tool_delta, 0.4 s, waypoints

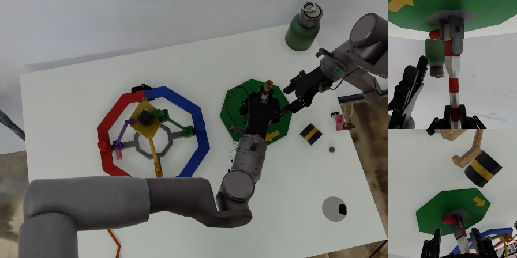R 226 881 364, -47 87 -11, -19 -23 -95, 51. L 160 813 354, 28 27 92, -96 0 29, 14. Camera 960, 0 95 31, 100 0 0

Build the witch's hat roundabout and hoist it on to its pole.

R512515491507493555501 L500500500500500500486
